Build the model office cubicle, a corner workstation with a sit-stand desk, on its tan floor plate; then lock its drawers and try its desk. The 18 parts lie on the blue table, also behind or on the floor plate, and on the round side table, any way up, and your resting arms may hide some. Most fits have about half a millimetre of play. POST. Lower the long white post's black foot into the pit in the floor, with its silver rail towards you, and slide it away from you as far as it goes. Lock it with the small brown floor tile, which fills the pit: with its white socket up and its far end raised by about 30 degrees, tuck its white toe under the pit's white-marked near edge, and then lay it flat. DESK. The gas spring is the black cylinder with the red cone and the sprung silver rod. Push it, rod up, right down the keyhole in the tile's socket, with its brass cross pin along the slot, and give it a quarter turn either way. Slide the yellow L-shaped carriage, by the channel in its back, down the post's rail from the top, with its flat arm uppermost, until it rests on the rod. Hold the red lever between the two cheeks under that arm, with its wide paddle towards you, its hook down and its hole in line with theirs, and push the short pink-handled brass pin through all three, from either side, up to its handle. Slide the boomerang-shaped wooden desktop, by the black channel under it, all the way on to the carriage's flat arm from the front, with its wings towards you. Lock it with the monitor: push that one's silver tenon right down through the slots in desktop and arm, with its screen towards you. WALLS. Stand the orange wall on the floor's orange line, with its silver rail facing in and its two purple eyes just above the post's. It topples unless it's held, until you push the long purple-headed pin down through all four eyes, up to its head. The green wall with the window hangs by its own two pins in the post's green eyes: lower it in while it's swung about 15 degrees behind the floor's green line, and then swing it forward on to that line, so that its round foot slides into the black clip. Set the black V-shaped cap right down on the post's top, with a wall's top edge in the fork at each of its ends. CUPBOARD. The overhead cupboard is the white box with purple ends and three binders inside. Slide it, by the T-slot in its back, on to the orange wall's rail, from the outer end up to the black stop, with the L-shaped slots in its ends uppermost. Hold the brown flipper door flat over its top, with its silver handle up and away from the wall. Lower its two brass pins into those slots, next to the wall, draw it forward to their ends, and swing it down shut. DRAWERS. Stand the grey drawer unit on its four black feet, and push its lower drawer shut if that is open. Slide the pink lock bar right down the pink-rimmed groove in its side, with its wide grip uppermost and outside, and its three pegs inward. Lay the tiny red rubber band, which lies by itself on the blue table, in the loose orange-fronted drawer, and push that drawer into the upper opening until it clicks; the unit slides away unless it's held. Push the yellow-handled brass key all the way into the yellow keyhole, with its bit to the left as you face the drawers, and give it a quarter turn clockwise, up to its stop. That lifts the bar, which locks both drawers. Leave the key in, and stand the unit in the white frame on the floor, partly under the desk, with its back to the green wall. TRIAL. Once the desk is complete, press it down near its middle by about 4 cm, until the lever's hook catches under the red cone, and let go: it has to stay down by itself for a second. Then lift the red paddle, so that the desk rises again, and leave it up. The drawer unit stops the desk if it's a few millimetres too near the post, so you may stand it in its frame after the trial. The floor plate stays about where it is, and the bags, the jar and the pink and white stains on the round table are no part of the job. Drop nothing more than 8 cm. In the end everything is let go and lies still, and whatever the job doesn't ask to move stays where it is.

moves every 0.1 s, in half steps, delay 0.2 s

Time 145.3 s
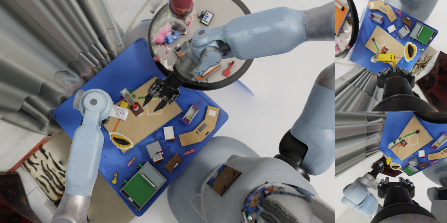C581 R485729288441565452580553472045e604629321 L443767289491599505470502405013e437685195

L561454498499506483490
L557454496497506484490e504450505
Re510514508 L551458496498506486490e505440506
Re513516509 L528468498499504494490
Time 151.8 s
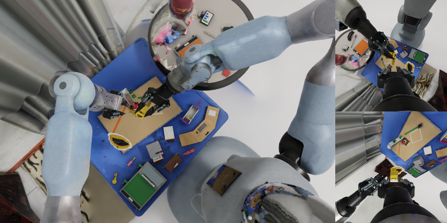C581 R475738285434562459575552459032e598637327 L462739289529596500476507403024e442656199

R499512503488528499490 L451562518492470488500
R499510503490520498490 L465548514495478489500
R497508499493518499490 L471552513495478489500
R494508505493522499490e503522512 L469558519494476487500e502536528
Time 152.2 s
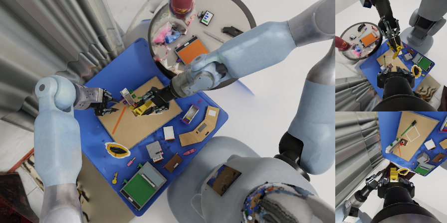C581 R474740287426560469564549441032e599639328 L455748293539592504496506400024e442660204

R498510501491520500490e503524512 L470562516494478487500e505538531
R496508502491520500490 L466566511495478489500
R495508504491522500490 L467566515495476489500
R495508503491522500490 L469572514495476489500
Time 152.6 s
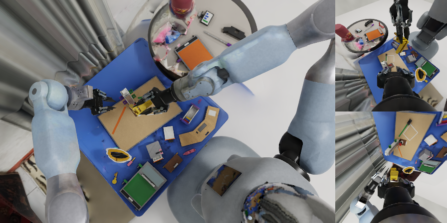C581 R472741289422558479553545428032e600643330 L449760297547588508513501401024e442669209

R499508498495512498490 L481546507497486493500
R499508498495512498490 L480546505497486493500
R495508504493518499490 L480556514498482490500
R496510502493520499490 L477574513495480489500
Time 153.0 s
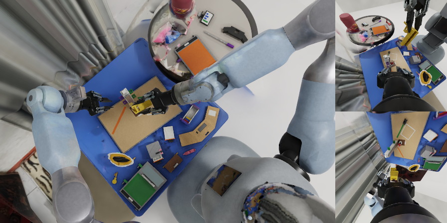C581 R471742290420558486544541420032e599644331 L444771299551586511525498403024e443678213

R499506498496512500490 L483550506497486493500
R497508499493518499490 L490520502498494496500
R493512508488530499490
R491514504488532499490e466534513
